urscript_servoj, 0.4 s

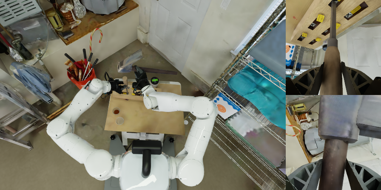R joints 24 -72 -42 -101 54 24 -50, 598 75 373, 89 46 6, 4 -21 98, 34. L joints 8 -30 1 -85 109 -23 31, 562 149 213, 46 -67 -58, 81 58 -3, 29. Camera -31 25 1220, 45 -1 -89, 3 -100 2
servoj([0.4268, -1.2537, -0.7355, -1.7714, 0.9462, 0.4239, -0.8717]) # right
rq_move(148) # right
servoj([0.1411, -0.5186, 0.0253, -1.4919, 1.9011, -0.4063, 0.5456]) # left
rq_move(164) # left

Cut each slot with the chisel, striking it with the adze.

servoj([0.3870, -1.2515, -0.7423, -1.7852, 0.9828, 0.3976, -0.8448]) # right
rq_move(255) # right
rq_move(255) # left
